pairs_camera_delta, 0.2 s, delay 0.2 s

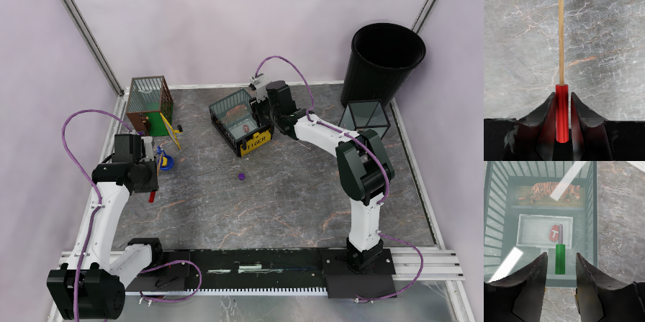R 54 -166 1019, -46 -36 81, 82 -51 25, 30. L -273 76 894, 2 3 100, 100 -7 -1, 14. Camera 949, -4 -50 -86

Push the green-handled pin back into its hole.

R: position x=-1 y=+13 z=+19 rotation rx=-2.3 ry=+0.7 rz=-0.9 grip=+1 | L: position x=-28 y=-43 z=+43 rotation rx=+8.6 ry=-0.6 rz=+0.7 grip=-14
